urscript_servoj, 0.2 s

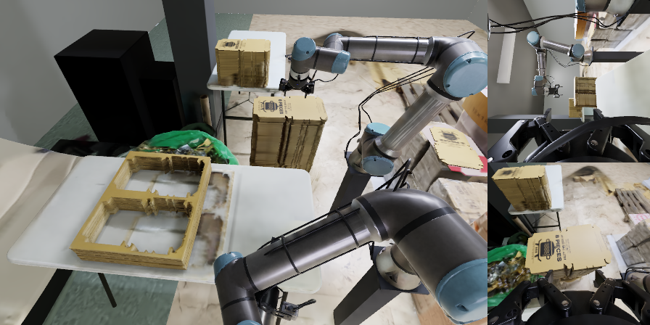R joints 78 -104 108 -97 -119 -97, 390 -348 338, -5 -48 -87, -99 10 0, 87. L joints 111 -54 78 -24 -148 90, 466 353 264, -19 -98 0, 0 0 -100, 87. Camera 519 698 948, 7 -70 -71, -100 -10 0
servoj([1.3670, -1.8225, 1.8936, -1.6981, -2.0766, -1.6898]) # right
rq_move(0) # right
servoj([1.9417, -0.9438, 1.3633, -0.4237, -2.5758, 1.5688]) # left
rq_move(2) # left

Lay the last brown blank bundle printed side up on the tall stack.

servoj([1.3542, -1.8257, 1.8748, -1.6776, -2.0528, -1.7006]) # right
rq_move(0) # left
